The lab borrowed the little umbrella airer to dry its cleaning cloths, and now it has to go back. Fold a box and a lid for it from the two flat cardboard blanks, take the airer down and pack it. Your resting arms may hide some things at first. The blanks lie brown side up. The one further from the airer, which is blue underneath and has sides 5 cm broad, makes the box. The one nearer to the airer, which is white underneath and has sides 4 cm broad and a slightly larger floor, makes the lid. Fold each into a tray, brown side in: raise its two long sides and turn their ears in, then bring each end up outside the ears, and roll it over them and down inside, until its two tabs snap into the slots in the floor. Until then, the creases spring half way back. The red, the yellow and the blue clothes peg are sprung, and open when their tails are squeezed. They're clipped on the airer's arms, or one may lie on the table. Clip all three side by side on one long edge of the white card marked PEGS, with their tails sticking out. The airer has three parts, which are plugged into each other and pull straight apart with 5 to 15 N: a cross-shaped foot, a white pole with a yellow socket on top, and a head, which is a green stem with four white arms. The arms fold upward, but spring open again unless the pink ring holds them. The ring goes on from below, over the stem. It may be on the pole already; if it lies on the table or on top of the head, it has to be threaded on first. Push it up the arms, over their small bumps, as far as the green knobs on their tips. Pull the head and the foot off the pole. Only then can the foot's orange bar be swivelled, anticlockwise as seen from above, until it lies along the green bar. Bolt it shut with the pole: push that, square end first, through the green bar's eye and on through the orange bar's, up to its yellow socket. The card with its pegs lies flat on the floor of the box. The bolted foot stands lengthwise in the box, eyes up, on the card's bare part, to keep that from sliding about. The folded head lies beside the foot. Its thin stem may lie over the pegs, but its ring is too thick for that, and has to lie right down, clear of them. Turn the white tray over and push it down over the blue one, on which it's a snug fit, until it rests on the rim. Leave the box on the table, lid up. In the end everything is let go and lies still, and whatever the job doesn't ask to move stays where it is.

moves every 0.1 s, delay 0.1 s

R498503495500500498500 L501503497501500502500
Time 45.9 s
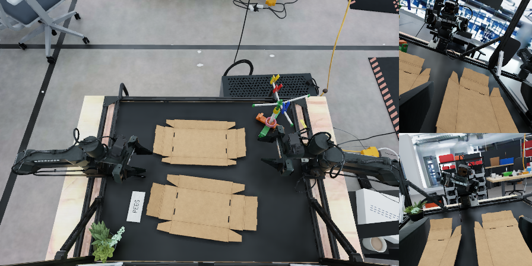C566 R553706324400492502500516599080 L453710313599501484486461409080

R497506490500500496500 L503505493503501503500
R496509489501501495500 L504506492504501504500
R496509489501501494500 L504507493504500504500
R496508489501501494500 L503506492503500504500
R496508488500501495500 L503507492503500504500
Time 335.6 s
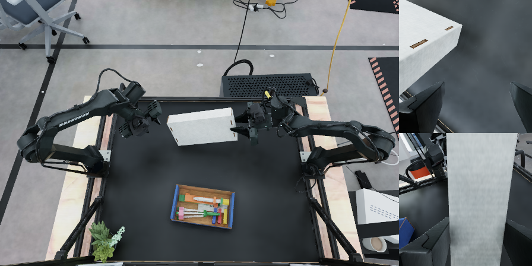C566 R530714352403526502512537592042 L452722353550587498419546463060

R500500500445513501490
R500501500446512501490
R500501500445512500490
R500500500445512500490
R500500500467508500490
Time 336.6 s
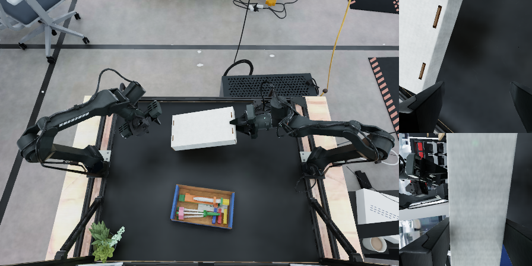C566 R530714352404527501527596499042 L452722353550587498419545463060

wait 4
L500500493498498500500
L501500487497496499500
L500500485495495498500
L500500485495495498500
L500500485495496498500
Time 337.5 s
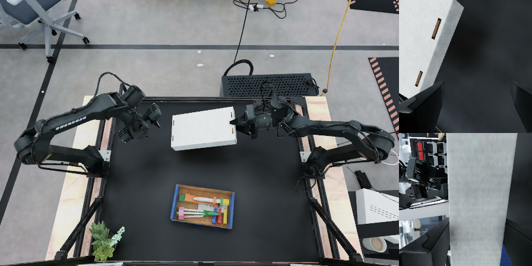C566 R530714352404527501527596499042 L452722348551586497422545457060

L501500488496497498500
L501500489496496498500
L501500486496496498500
L500501484495496498500
L500501485494495499500
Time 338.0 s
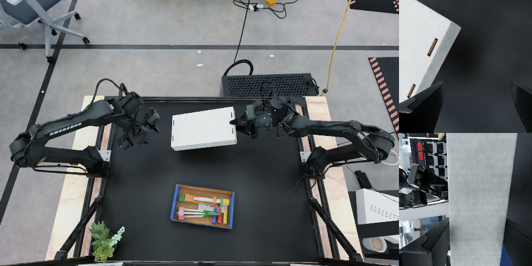C566 R530714352404527501527596499042 L452722342554584494426544449060

L500500486495495498500
L500500490497497499500
L500501490496497499500
L501500487495496498500
L500500484495495498500
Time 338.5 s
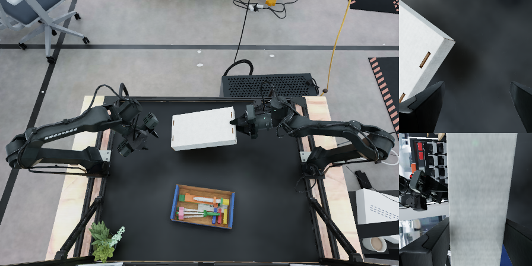C566 R530714351404527501527596499042 L452722335557582491431542441060

L500500485495495498500
L500501485495496498500
L501501490496497499500
L501500490497497499500
L500500487496496498500
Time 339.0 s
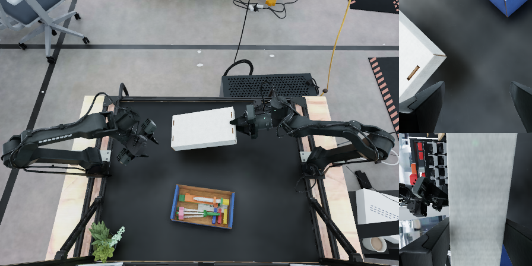C566 R530714351404527501527596499042 L453722329560580489437538433060

L500500485495495498500
L501500485494495498500
L501500485495495498500
L500501490497497498500
L500501490496497499500
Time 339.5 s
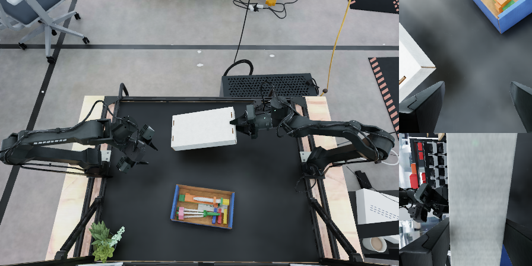C566 R530714351404527501527596499042 L453722322563577488444535425060

L500500488495496498500
L501499484495495498500
L501500485495495498500
L501500486495496498500
L500500490496497498500
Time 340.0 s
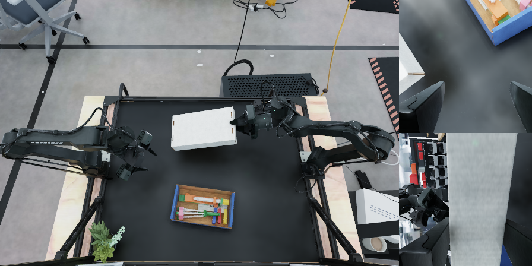C566 R530714351404527501527596499042 L453722316566574488450531420060

L500500489496496498500
L500500487496496499500
L500500485495495499500
L501500486495495498500
L501500485494495498500
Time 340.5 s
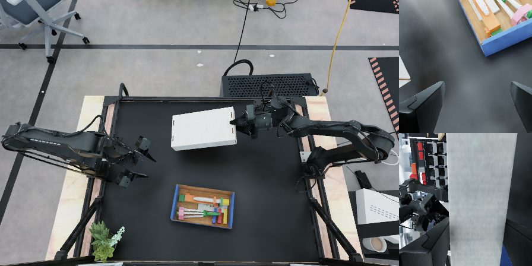C566 R530714351404527501527596499042 L453723309569571487456526414060

L500500490496496498500
L500500490496497498500
L500500488496496498500
L500500485495495498500
L501500485494495498500
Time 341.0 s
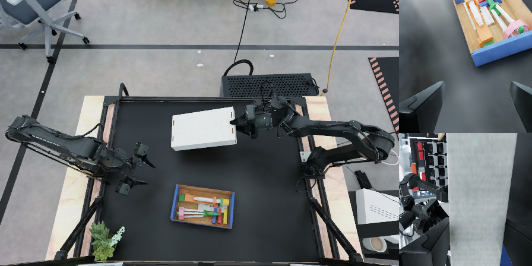C566 R530714351404527501527596499042 L453722303572568487463521409060

L501501486495495498500
L500501490497497499500
L500500490497497499500
L500500488495496499500
L500500486495496498500
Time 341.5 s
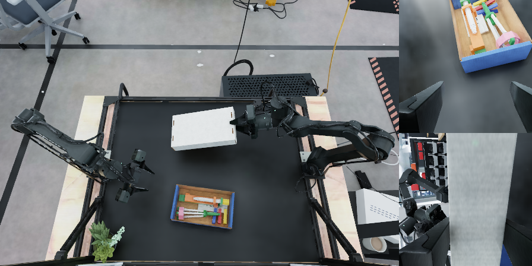C566 R530714351404527501527596499042 L453723296575565487470516406060

L500501488495495498500
L500501489496496499500
L500500490497497499500
L501500493497497499500
L501500493497497499500
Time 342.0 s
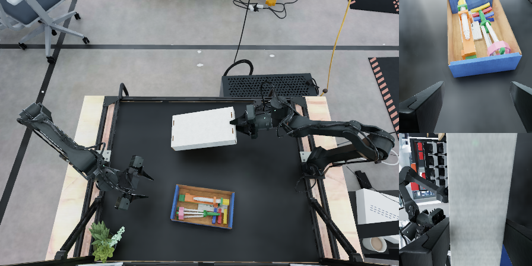C566 R530714351404527501527596499042 L453723291577562488477510403060

L501499493497497499500
L500500493
L500499494498498499500
L500500494
L500500494498498499500
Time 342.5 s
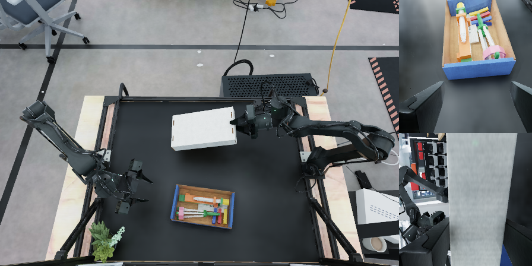C566 R530714351404527501527596499042 L454723288579561489480508402060

L501499495497498499500
L500500495497498499500
L500501495
L500500495499499500500
L501500495498498499500
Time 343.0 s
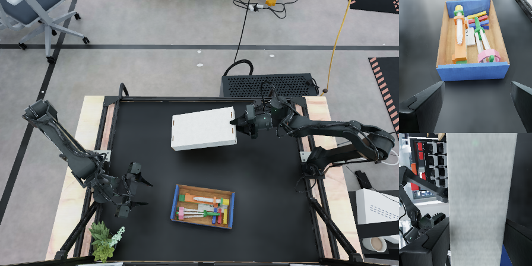C566 R530714351404527501527596499042 L454723285580559489483504402060

L500500495498498499500
L500500495498498499500
L500500495
L501499497
hold
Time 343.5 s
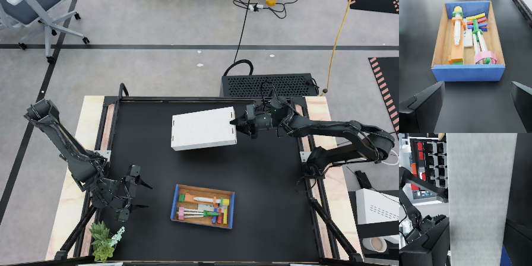C566 R530714351404527501527596499042 L454723283581558490486502401060

hold
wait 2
R499501499
R495501496
R490503490499501499490
R486504484498502498490
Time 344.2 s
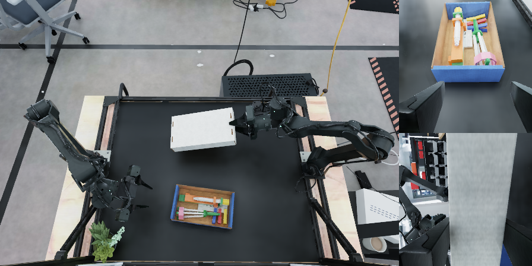C566 R529714351404527501527596500042 L454723283581558490486502401060

R482505478497502497490
R480505472497502497490
R480507466497502497490
R481506461497503497490
R482505456497504498490
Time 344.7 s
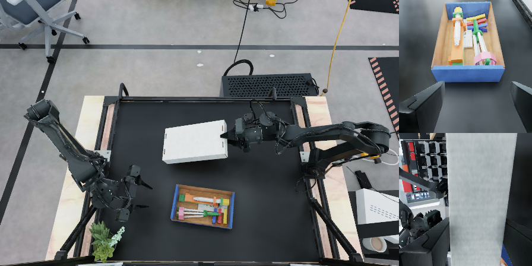C566 R520717336405533503532594495042 L454723283581558490486502401060

R485505452498504499490
R490505449498504500490
R495503447497504500490
R500501446497504501490
R505500446498503502490
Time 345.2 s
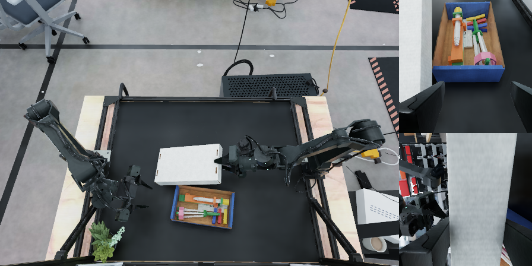C566 R514720311406534508533594491042 L454723283581558490486502401060

R510499448498503503490
R514498452498503504490
R517497457497503504490
R518497462498502504490
R518497468498502504490
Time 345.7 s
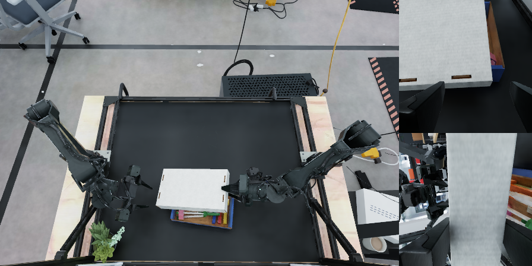C566 R520719287405528511527596488042 L454723283581558490486502401060

R516497474498502503490
R512497482498501503490
R507499489
R503500496
hold
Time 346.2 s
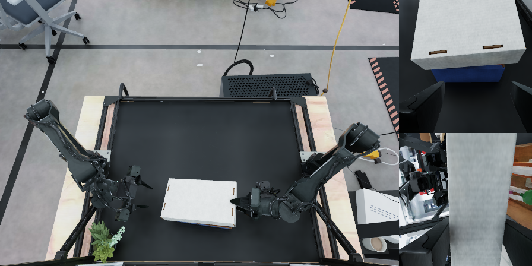C566 R526717277404523512522596485042 L454723283581558490486502401060

hold
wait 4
R499514501501502502490
R498529502502503503490
R499529501
R500520499
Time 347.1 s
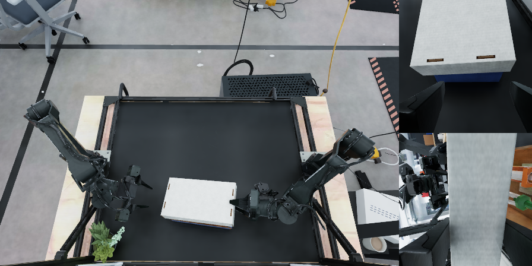C566 R526724277403521515519597486042 L454723283581558490486502401060

R502511498
R505504496
R505501494
R505501494
R503503496503499500490
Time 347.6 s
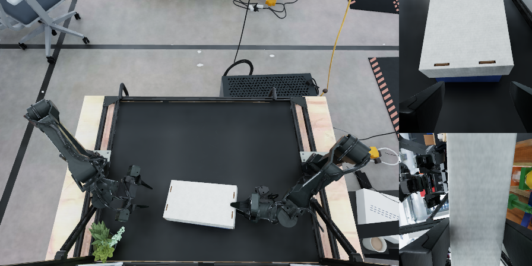C566 R527728275403521515519597487042 L454723283581558490486502401060

R501506499506498500490
R501508499508498499490
R501508499509498499490
R501509499506499500490
R501510501
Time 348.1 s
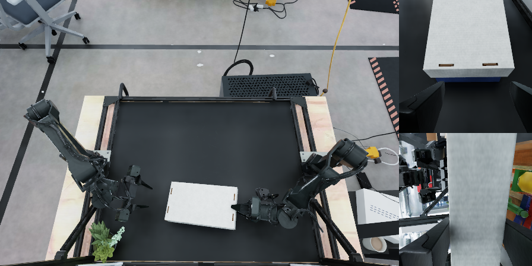C566 R528731275403520515519598498042 L454723283581558490486502401060

R501510501
R501511500
R500507500
R500503500
R500501500500499500517
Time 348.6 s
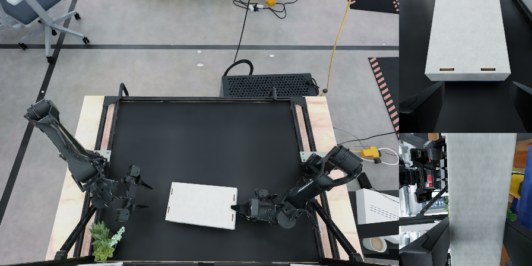C566 R528735275403519515519598499042 L454723283581558490486502401060

R500500500500500500517
R501501500500500500515
hold
hold
hold
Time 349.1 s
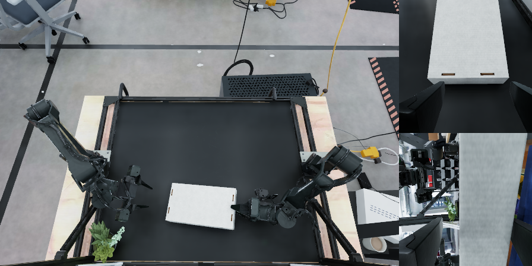C566 R528735275403519515519598498057 L454723283581558490486502401060

hold
R514496498500500500496
R528491496
R522493497
R509490500500500500482
R502485501500500500482
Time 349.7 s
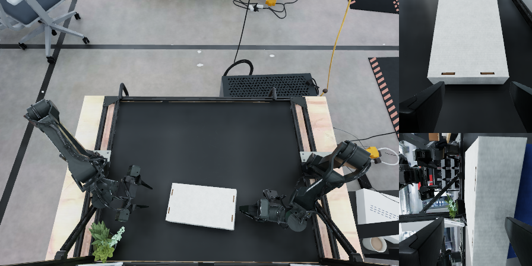C566 R536732274403519515518598499051 L454723283581558490486502401060

R499486500499500496478
R495490500499500492487
R489496501498500488484
R486499501497499485490
R486501501497499485487
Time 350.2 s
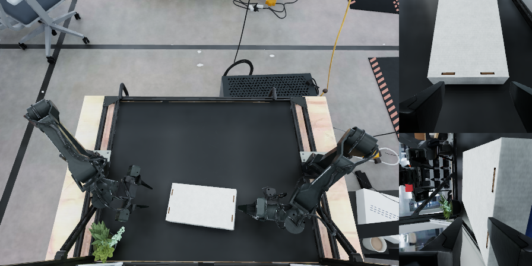C566 R533728274406531514531595498020 L454723283581558490486502401060

R488501501498499487491
R490500501498499490495
R494500501499500494500
R496500500499500496491
R496500499499500496491
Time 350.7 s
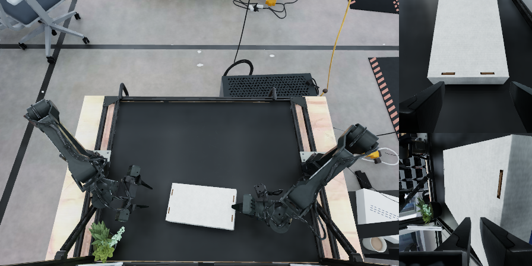C566 R529729275414549513548587494005 L454723283581558490486502401060

R494500500499500495500
R495500500499499494500
R495500500499499495500
R495500500499500495500
R497500500500500497500
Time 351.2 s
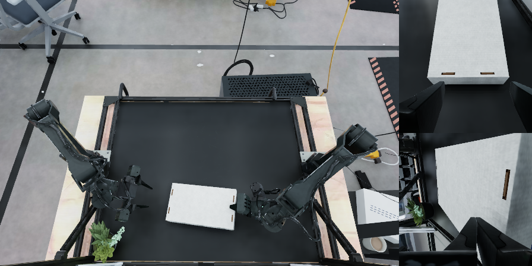C566 R526729275418556511556583493000 L454723283581558490486502401060

hold
hold
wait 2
R500505500
R499510500
R500513499
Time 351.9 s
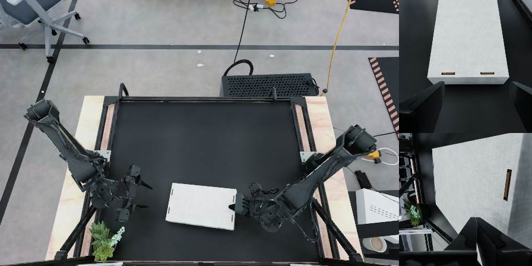C566 R526730275419558511558581493000 L454723283581558490486502401060

R500513500
R503509500
R506503499
R508504498
R507505499
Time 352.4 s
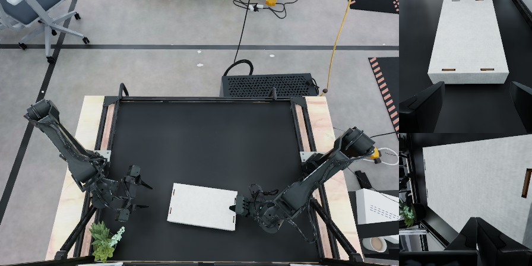C566 R527735275419558511558581494000 L454723283581558490486502401060

R503511500
R500516501
R499516500
R499513500
R499510499
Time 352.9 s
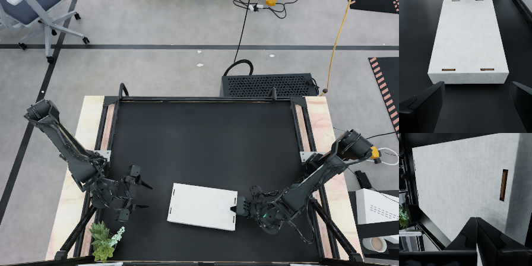C566 R529741275419558511558581493000 L454723283581558490486502401060

R499509500
R499505500
R499502500
hold
R501502501
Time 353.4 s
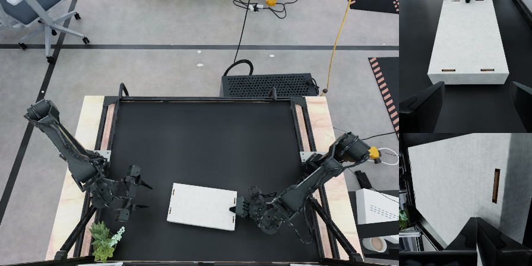C566 R528743275419557511557582493000 L454723283581558490486502401060

R509480500500500499514
R518459499500500499505
R519461498500500500517
R515475498499500501513
R515484498499500500531
R516484498500501500522
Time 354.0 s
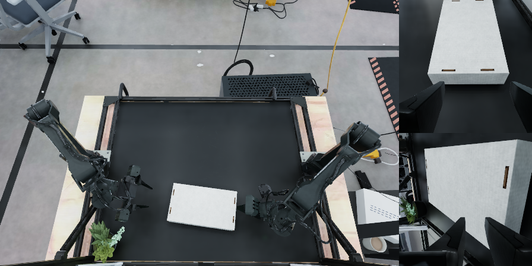C566 R535730274420558511558581494022 L454723283581558490486502401060

R517484498500501500532
R517484498500500500522
R510489499499500501512
R503496500
hold
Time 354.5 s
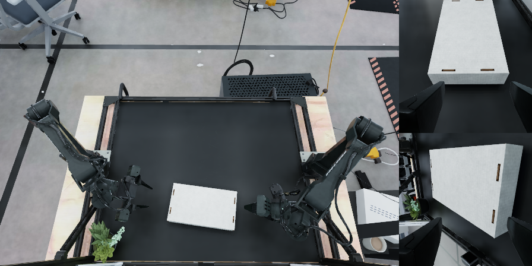C566 R542724273420558511558581493059 L454723283581558490486502401060

hold
hold
hold
hold
hold
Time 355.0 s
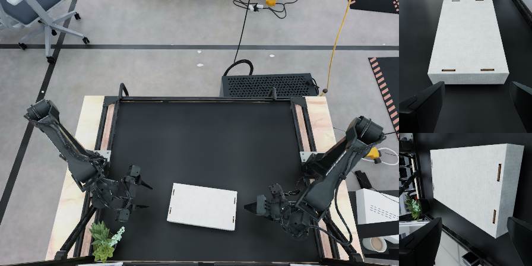C566 R542724273419558511558581493059 L454723283581558490486502401060

hold
hold
hold
hold
hold
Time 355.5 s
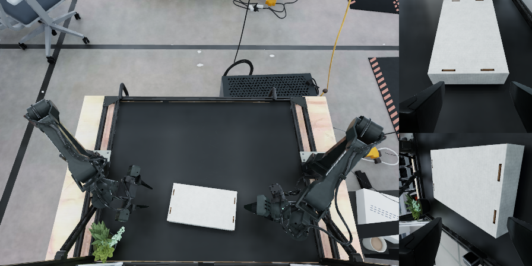C566 R542724273419558511558581493059 L454723283581558490486502401060

hold
hold
hold
hold
hold
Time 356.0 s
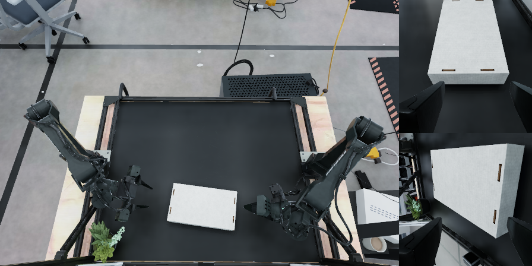C566 R542724273419558511558581493059 L454723283581558490486502401060

done
